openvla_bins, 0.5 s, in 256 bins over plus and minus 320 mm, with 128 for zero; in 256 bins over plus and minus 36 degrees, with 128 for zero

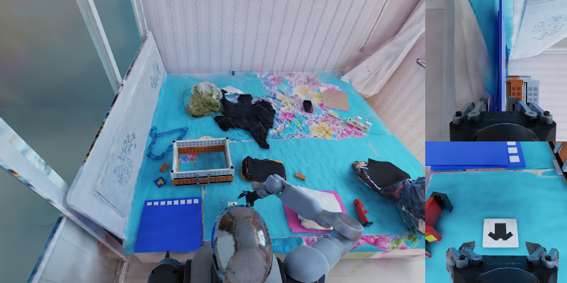R 160 391 1265, -57 57 60, -2 -74 68, 87. L -240 606 1112, -12 -66 74, -1 -75 -67, 33. Camera 1236, 0 -67 -74

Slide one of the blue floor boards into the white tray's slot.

107 85 105 128 130 122 207 128 128 128 128 128 128 79
